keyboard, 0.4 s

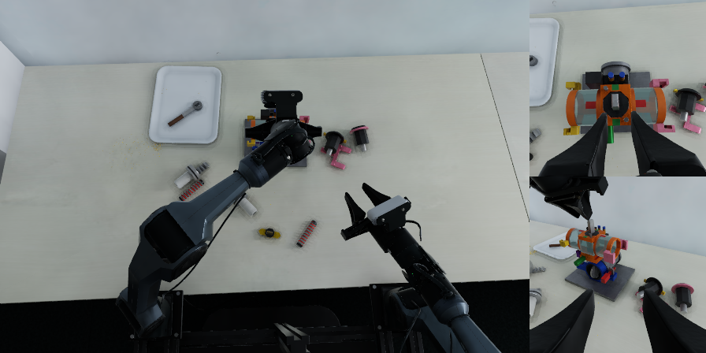R 217 786 243, -44 25 86, 89 1 45, 41. L 48 770 405, -2 78 62, 100 0 2, 25. Camera 993, 1 94 34, 100 -1 0

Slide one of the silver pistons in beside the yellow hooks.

L> d1 f1 z3
